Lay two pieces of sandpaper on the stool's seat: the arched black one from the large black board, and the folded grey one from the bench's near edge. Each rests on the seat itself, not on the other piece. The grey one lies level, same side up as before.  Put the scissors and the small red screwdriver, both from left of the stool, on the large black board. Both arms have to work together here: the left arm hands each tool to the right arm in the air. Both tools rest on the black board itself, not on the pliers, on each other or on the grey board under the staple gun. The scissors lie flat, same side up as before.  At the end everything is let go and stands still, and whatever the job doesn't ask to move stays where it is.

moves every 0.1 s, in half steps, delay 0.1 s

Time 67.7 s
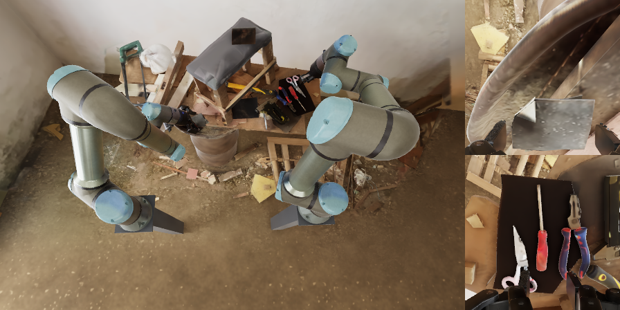C568 R586736440482595525412496454041 L458773406554579530461491592088

L500500500500500500460
L499500498500500500460
L499500498500500500460
L500500500500500500460
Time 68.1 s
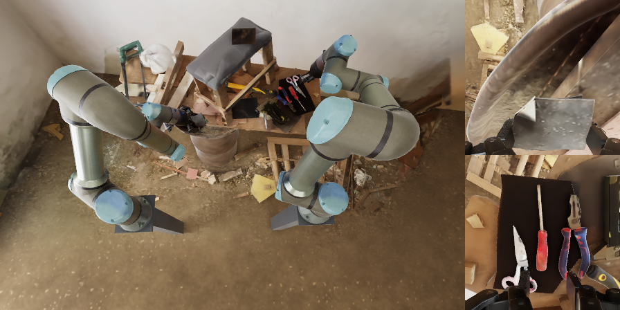C568 R586736440482595525412496454041 L458773406554579531461491592073

L495492496
L489484493
L487476489
L491474489
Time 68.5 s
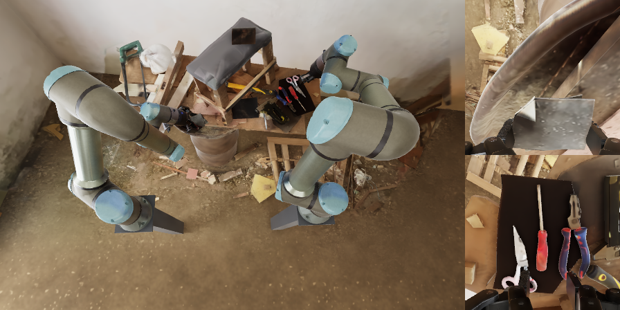C568 R586736440482595525412496454041 L457771405554579530461492592073

L493472488
L494472490
L495472491
L493472492
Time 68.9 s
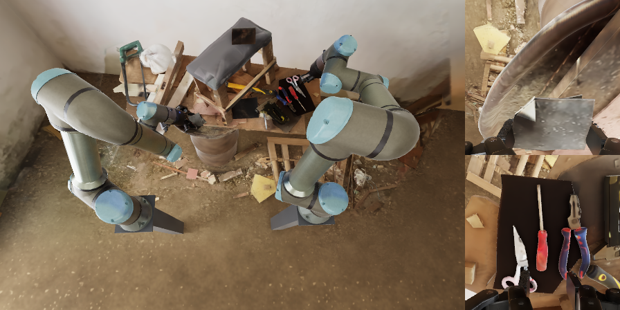C568 R586736440482595525412496454041 L455767403554579530461492592073

L495482496
L498492497
hold
hold
